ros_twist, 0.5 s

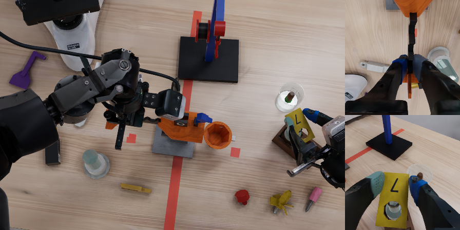R 344 -216 110, 75 59 -29, 62 -79 0, 34. L 307 91 108, 0 -1 -100, -100 2 0, 6. Camera 56 -18 910, 31 4 -95, 12 -99 0

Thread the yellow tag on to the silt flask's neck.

right_twist: {linear: {x: 0.001, y: 0.004, z: -0.005}, angular: {x: 0.00, y: 0.01, z: 0.04}}
right_gripper: {position: 0.000}
left_twist: {linear: {x: 0.000, y: 0.000, z: 0.000}, angular: {x: 0.00, y: 0.00, z: 0.00}}
left_gripper: {position: 0.000}
